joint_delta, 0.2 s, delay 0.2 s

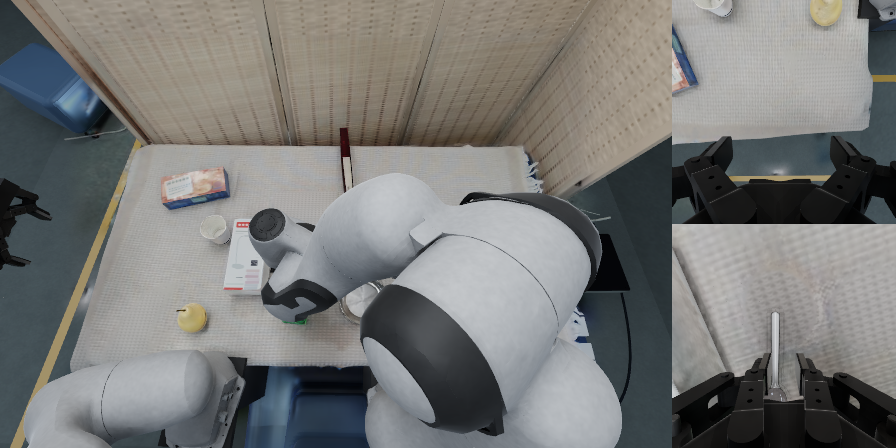R joints 6 15 37 -149 -25 159 36, 296 72 52, 1 0 -100, -26 -97 0, 23. L joints 16 -38 28 -144 18 109 77, 246 529 333, 0 0 -100, -100 -1 0, 85. Camera 79 -67 884, 40 2 -91, 7 -100 1

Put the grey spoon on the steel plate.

R545548448526444512554499
